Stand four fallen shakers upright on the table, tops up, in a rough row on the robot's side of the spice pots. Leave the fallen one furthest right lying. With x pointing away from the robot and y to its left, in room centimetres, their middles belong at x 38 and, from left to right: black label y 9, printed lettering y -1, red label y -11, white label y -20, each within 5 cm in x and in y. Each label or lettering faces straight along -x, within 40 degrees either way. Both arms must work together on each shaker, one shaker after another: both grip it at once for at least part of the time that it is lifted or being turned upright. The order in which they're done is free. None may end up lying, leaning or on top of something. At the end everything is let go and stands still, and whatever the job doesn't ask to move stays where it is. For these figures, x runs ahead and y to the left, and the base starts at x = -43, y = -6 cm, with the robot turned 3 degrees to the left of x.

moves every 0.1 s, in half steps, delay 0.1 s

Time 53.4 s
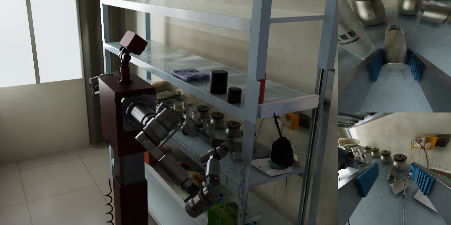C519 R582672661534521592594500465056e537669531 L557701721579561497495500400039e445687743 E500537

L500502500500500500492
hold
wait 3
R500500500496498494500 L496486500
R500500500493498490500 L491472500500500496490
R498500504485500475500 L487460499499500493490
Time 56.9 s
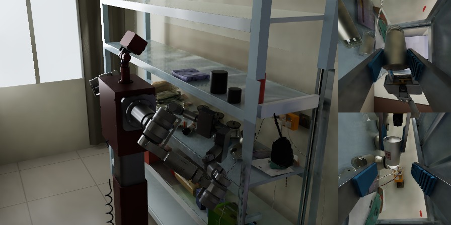C519 R580673668546506589510400502060e549660538 L578673680578517439508402483039e458683733 E500537

R526506538500500496496
R527504547
R523502546
R518500541
R514500531
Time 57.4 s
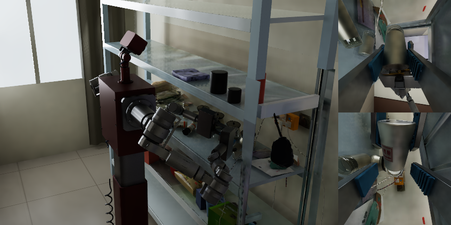C519 R587674679546505589507400501057e551661546 L578673680578517439508402483039e458683733 E500537

R508500521
R504500511500500500473e493512510
R499500502500500500473e491512500
R498502499500500500490
R499500502500500500491
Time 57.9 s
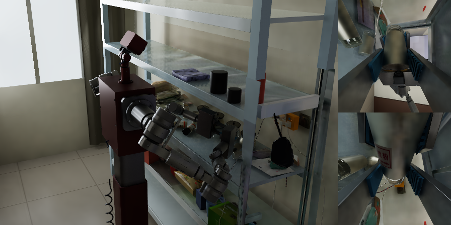C519 R588674682546505589508400501039e551662550 L578673680577517439508402483039e458682733 E500537

R499500502500500500491
R500500500500500500491
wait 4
R500498500500500504490 L500496500499500506490
R500496500500500509490 L500492500499500511490
R498496499499500511490 L501490498501500512490
R498494499500500515490 L501488498500500515490e521480525
R500494500500500513490 L500488500500500513490e522478534
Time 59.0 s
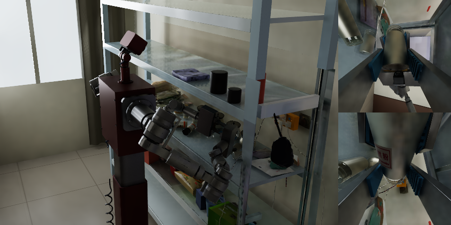C519 R588673682546508588516401501039e552661550 L578672680576524439517403483039e461680733 E500537

R499496502499500511490 L499492502499500511490
R500498500499500506490 L500496500499500506518
L500498500499500502518
L500500500500500500507
hold
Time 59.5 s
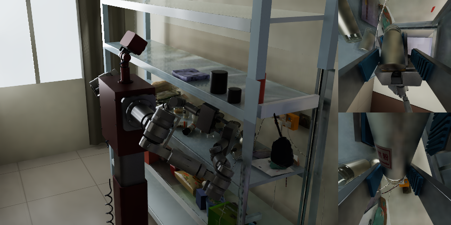C519 R587673682545511589521402502039e553659550 L578670680575527439522404484056e463678738 E500537

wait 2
R499500502 L489496510
R499502502501500503490 L475490521499500497500
R495506511505504513490 L459488536499500493500e463514542
R491508520509508524490 L448486546502500492500e452516553
R486514531513512534490 L460494550517496488500
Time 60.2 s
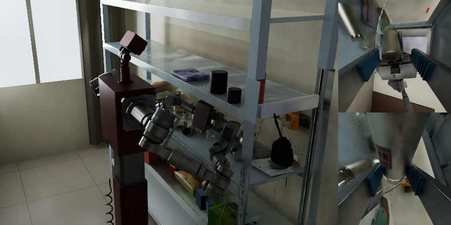C519 R587674684547512587529404498039e552661553 L570666687576524439517403483056e458680742 E500537

R483518538518514543490 L476498548530490483500
R482520540518514543490 L486502544538486480500
R486520535516512538490 L495504540542486480500
R485520533515512535490 L498506539542488480500
R482520534512512536490 L499506541541488477500
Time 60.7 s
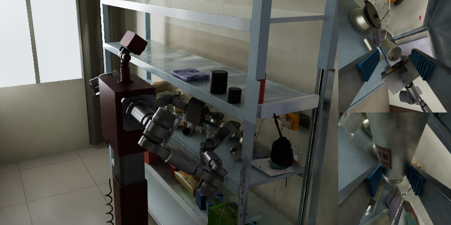C519 R583679693552518583560423479039e548666565 L566666699586527457503412452056e449684746 E500537

R482520534512512536490 L495510544540490474500
R483520532512514536490e468526545 L493512545539494472500
R482518534513514539490e466522550 L488514550539500472500
R479522537514514542490 L485514552537502471500
R476518538513516543490 L479514556538506474500
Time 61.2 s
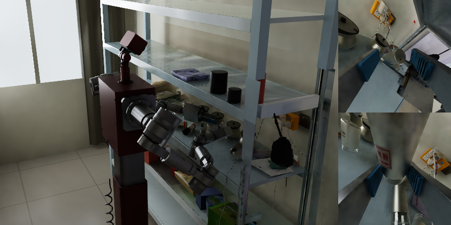C519 R579685702554528579580453462039e541671578 L564668711594515469484438423056e438686752 E500537

R476516538513518543490 L472512556541508477500
R476514538513518543490 L468514556545510483500
R474514537513516543490 L462512553546510490500
R476520533511514538490 L461508552547510493500
R480526528509512533490 L461508551549510494500
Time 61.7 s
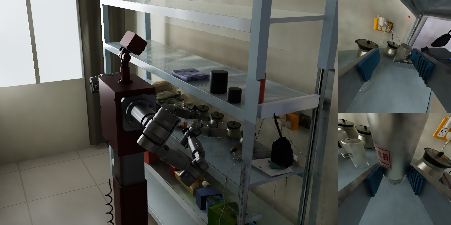C519 R573689711553541574583490446039e534672590 L555672726593516466470477407056e426677771 E500537

R488538517503508521490 L471506539539508496500
R495548506499502511490 L479502528529506498500e485448548
R497544503e501500498 L489500515516504499500e492468527
R497536503e505498498 L497502507507502499500
R500526500
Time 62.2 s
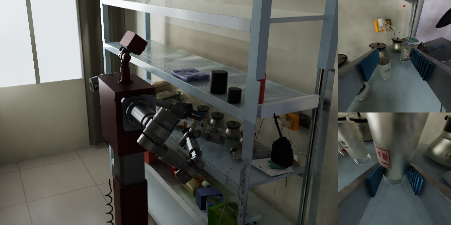C519 R572700714551546573582500443039e531672594 L550673732592521466465500406056e421666783 E500537

R500520500499502502490
R500514500 L500500500
R499512502
R499508502e509494500
Re511492501
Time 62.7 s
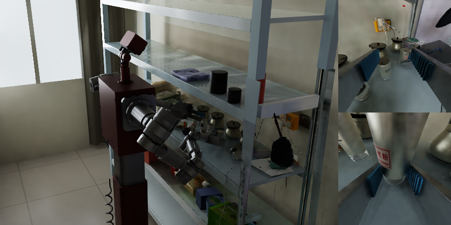C519 R572702714551545573582500443039e531672594 L550673732592521466465500406056e421666783 E500537

hold
hold
hold
R498502499499500502517
R498502499499500502517
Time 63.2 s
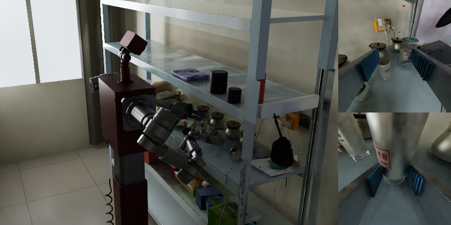C519 R571702714551546573582501443049e532671594 L550673732592521466465500406056e421666783 E500537

R500502500500500500507
hold
hold
hold
R493492490503500497500
R487482481507500494500
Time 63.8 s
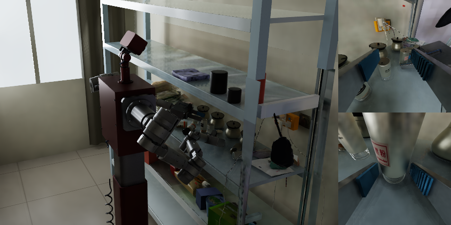C519 R571702713551545573582500442056e532672591 L550673732592521466465500406056e421666783 E500537

R475466458513500491500
R465452442518500489500
R508464431503498497500
R551472427489494506500
R565466424485492509494
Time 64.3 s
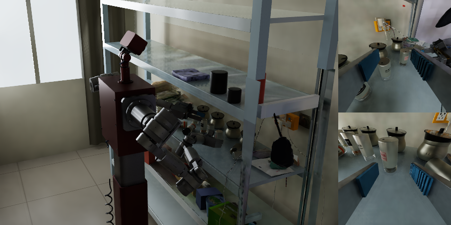C519 R571693698551540576583500445056e536675577 L550673732592521466465500406056e421666783 E500537

R565470424482492510494
R557478434484494510495
R549492446489496510500
R535496461492496507500
R526496472494498504500e507492484
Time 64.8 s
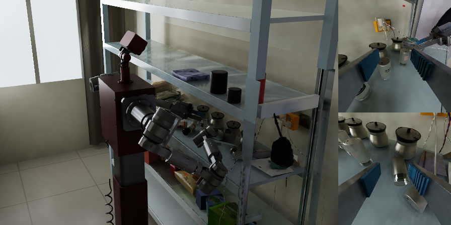C519 R585689681542554573586501449048e550665565 L550673732592521466465500406056e421666783 E500537

R513498486e497506497
hold
hold
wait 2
R509504519497496501500
R518508537494494504500
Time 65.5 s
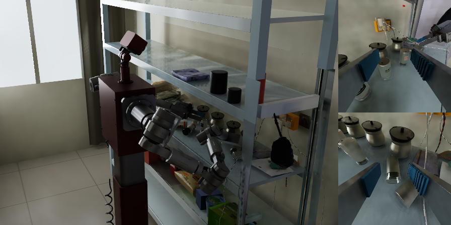C519 R587689681540556572587501451048e551663565 L550673732592521466465500406056e421666783 E500537

R520518547489492506506
R522524554486492507506e506474569
R515534540485496509500e494486566
R505542527484498510500
R505536518486498507500
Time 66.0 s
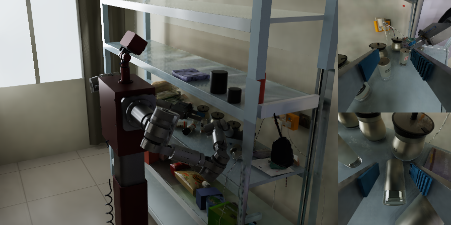C519 R592697692533567566589501455054e553657578 L550673732592521466465500406056e421666783 E500537

R505526513489500504500
R502520510494500504500
R501516507494500504500
R500510504497500503476
R499502502500500500476
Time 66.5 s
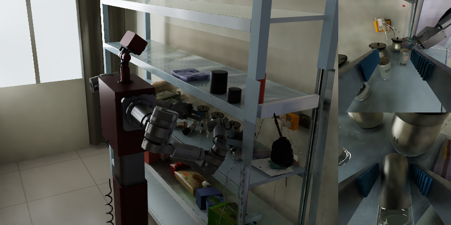C519 R593702694530573561589501455039e552654585 L550673732592521466465500406056e420666783 E500537

R500500500500500500491
R502498501500500500492
R500500500500500500492
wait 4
R499486502506500496490 L496500500497502497500
R499472502512500492490 L492500498494504493500
R497454503520500489490 L477502494487514485500
R491440505527498488490 L465502490479524479500
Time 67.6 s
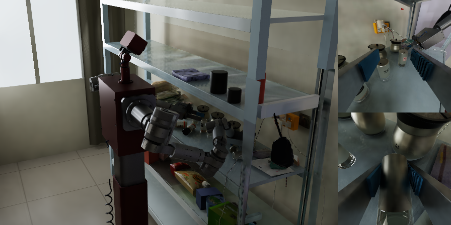C519 R592697695534566568589500455039e551658581 L548672731591513460460498409056e419665784 E500537

R473446505534494489490 L458502492478530477500
R460450506539492492490e464566444 L454500494476534476500
R445462510544486496490e453570445 L461496498480534482500
R434472514547482499490 L470490497483534488500
R438476515547482504490 L482488492489534495500
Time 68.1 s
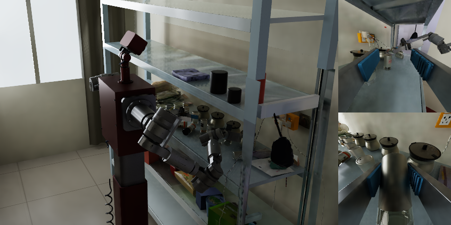C519 R580684698528533590594511467039e544670569 L537672730574488434433490426056e420661786 E500537

R440476521548482506490 L490488493494534499500
R445474523543480511490 L500484487496534505500
R449472525541478512490 L508484484498534508500e572490491
R452458524535472514490 L517484468500536513505e586492480
R451450520530464516490 L526486457503538517505
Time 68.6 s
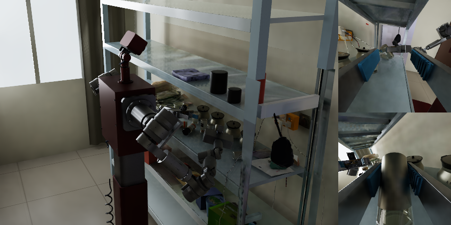C519 R564676705506496600596529495039e541673567 L538670726551490414414481452059e439656786 E500537

R455446508516458514490 L531486451506536516500
R455440497504454511490 L531488442506532516500
R461450493499458506490 L528494444506522511500e579490453
R470458493497468505490e524456524 L524496454506512507500e546504462
R471470496500476504490e505484522 L518500466504506506500
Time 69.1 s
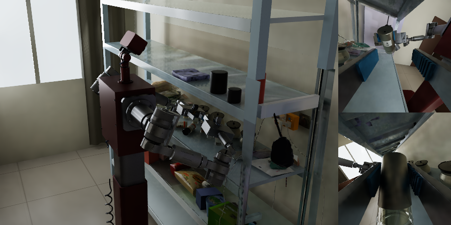C519 R553661704470488595586540532039e555656572 L545669712529500404408471472061e461651778 E500537

R476478500505484503490 L511496476
R489490499504492502490 L505500489
R496496500
hold
hold
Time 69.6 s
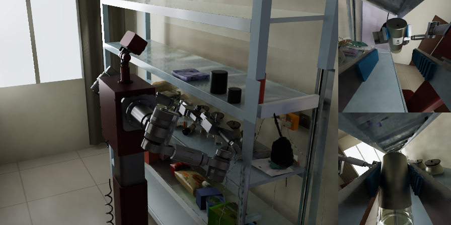C519 R550659704463486592583540539039e555655575 L547668710528501404409470473061e463651776 E500537

hold
L501496483503492508500
L501492463504484515500
L506496454502482514496
L511498448501484512500e470534499
L517504453501490507500e494536480
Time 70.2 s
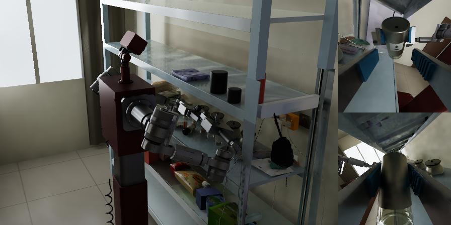C519 R550659704463486592583540539039e555655575 L548667699539506408416461462058e457654779 E500537

L518504456
L515502467
L510500478
L505500489500500500472
L501500498500500500472e500510491
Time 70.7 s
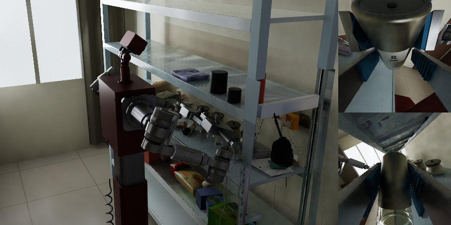C519 R550659704463486592583540540039e555655575 L551667692540506409417461461041e458658775 E500537

L500500500500500500490e499510493
L500502500501500498492
L500500500500500500492
L500500500500500500492
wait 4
R500498500504500500490 L500498500506500501490
R501492498509500500490 L500496500511500501490
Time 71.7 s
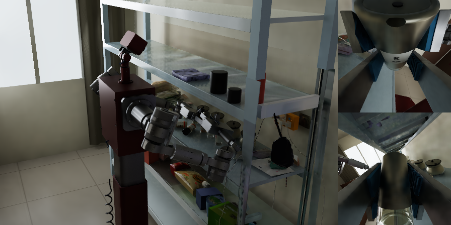C519 R550658704463484591583539540039e554655576 L552667692540508409417462460039e458658775 E500537

R499490497512500499490 L501494503512500499490
R499490497516500499490 L500496504514500498490e502490505
R498490499515500500490e477528516 L499496502514500498490e503492503
R498490499511500501490e478526514 L501494503512500499490
R499496497506500501518 L501496503506500501490
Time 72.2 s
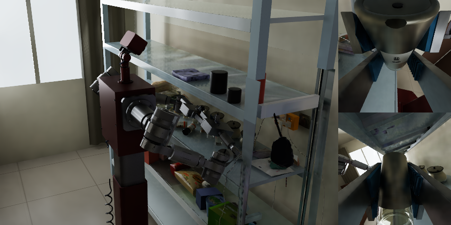C519 R550656703463474589583534544039e551659579 L551665693540518410417467456039e458655777 E500537

R500500500503500499518
R502500501501500498507
hold
hold
hold
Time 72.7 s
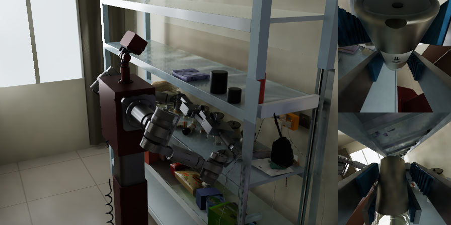C519 R550655703463473589583533545056e550661578 L551666692540519410416467456039e458654777 E500537

R506506483 L501500498
R513510466 L503502499500498500490
R524516447498504499500 L513514500500486500490e481528493
R532520435498506499500 L523524497500474500490e471544491
R532500464507516508500 L533542495494462495490
R532476497519526515500 L541552497486454492490
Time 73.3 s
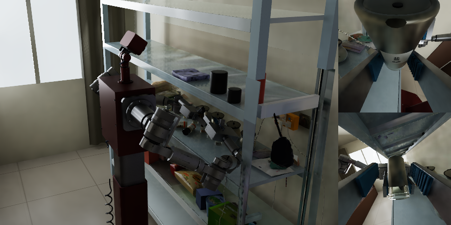C519 R558657692470471591586534539056e549664570 L557670692556516419425468442039e453663773 E500537

R533470511522530519500e450558499 L542550499485450493490
R526474514519532520500 L538552498486450496490
R526482505512530517500 L540544505491448496490
R521496498505526513500 L536540503495448498490
R521512483495524502500 L532536508502448501490
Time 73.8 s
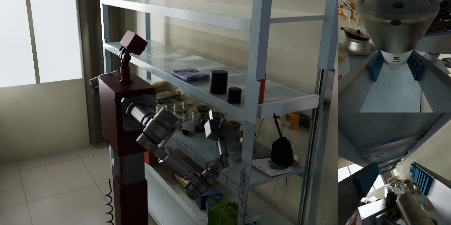C519 R565652694501456590589542519056e539676565 L568682693589506454459465416039e443682756 E500537

R522528471485520495500 L529530509505448504490
R524546452472518485500 L527518508511454509490
R520556441463516476500 L524516511516458514490e532510420
R525560432458514472500 L518508499518468519490e533508409
R524560429456512471500 L513506500514474526490
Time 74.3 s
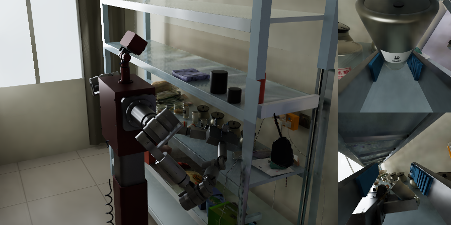C519 R570663682511480597596529495056e535677549 L574688696598518495500475403039e449686737 E500537

R529554427458512472500 L513500495517486534490
R534546430459514474500 L512500492519494540490e564468448
R537528438461518480500 L508502493518502543490e565462450
R539514448466520487500 L503512488516510547490
R535502463477520494500 L503532493511506534490
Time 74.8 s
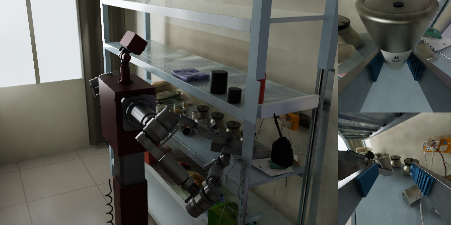C519 R578673665524513596597503475056e538669531 L577691695584554506509497400039e463680725 E500537

R528492478485520500500 L504550495507502519490
R519496487491514500500 L503548499504500511490
R507502494 L500540500
L500528500
L501518498499500502490
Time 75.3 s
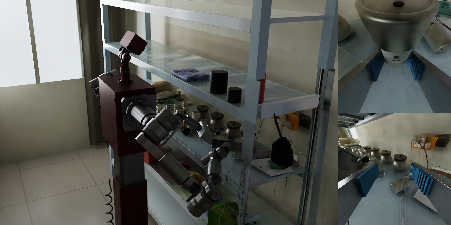C519 R582672661534521592594500466056e539667529 L578701695579561507508501400039e468676723 E500537

L500514500
L500512500
L500508500
hold
hold
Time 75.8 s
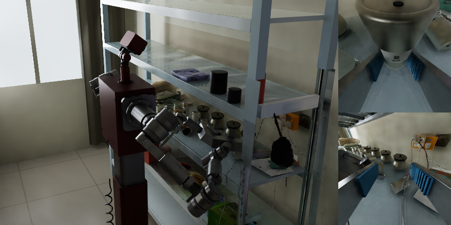C519 R582672661534521592594500466056e539667529 L578702694579560506508500400039e467677723 E500537

hold
L498502499499500502518
L498502499500500500518
L500500500500500500507
hold
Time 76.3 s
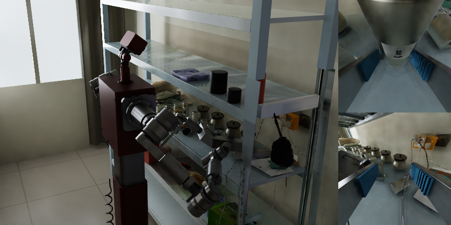C519 R582672661534521592594500466056e539667529 L578703695579561507508500400056e466678724 E500537

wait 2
L489490499502500496500
L478478499502500492500
L457456498502502481500
L438438500502504472500
L445458495481510478500e418548511
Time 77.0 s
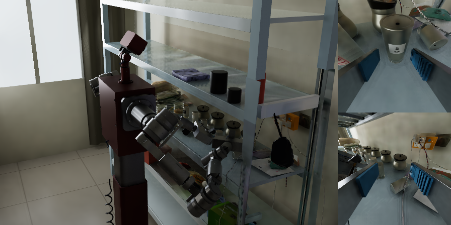C519 R582672661534521592594500466056e539667529 L569693694586550506507500400056e458683728 E500537

L456480491464518488500e414544515
L463484514465522484500
L464484534472524479500
L474476572497520477500
L485468596518514475500e443484599
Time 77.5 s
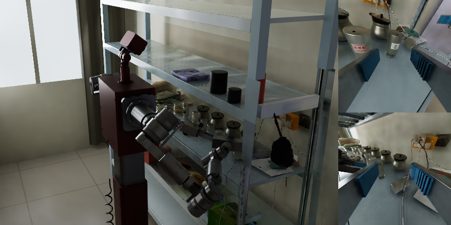C519 R582672661534521592594500466056e539667529 L559688701592533478485478404056e438688745 E500537

L488462602528512478500e458468602
L486452597529514480500
L480456577521516488500
L477454555510516493500
L480464535502514495500
